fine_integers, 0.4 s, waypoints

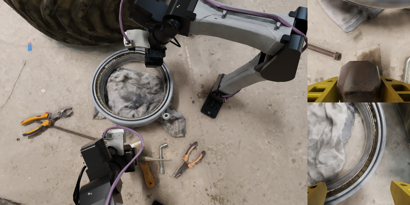R 321 -258 174, 33 6 -94, 53 -84 13, 73. L 218 91 102, 4 -32 -95, -79 -59 16, 41. Camera 158 -4 723, 10 -18 -98, -87 -50 0
32112,-25794,17371,29300,8757,5248,7340,21790,9066,10223,25670,-12566,2581,4085

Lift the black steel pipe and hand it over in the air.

32307,-35505,14393,30233,6397,5421,7378,21379,11664,8115,23957,-19274,1416,0
